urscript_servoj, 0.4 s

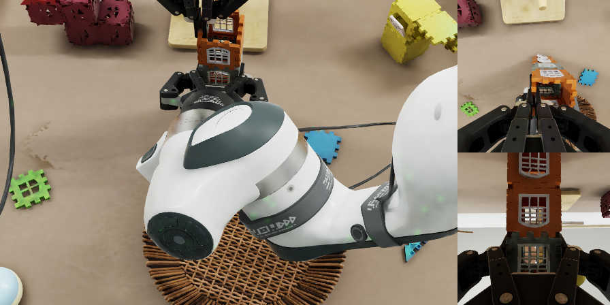R joints 6 25 45 -118 -107 120 -54, 567 35 112, 91 -7 -41, 7 100 0, 54. L joints -16 20 -19 -87 6 105 -29, 572 59 196, 0 0 -100, -8 -100 0, 6. Camera -7 2 867, 50 2 -86, 4 -100 0
servoj([0.0984, 0.4388, 0.7812, -2.0581, -1.8715, 2.0878, -0.9452]) # right
rq_move(96) # right
servoj([-0.2856, 0.3494, -0.3348, -1.5133, 0.1078, 1.8294, -0.5133]) # left
rq_move(238) # left

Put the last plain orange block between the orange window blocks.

rq_move(212) # right
servoj([-0.2872, 0.3511, -0.3324, -1.5094, 0.1094, 1.8256, -0.5141]) # left
rq_move(196) # left
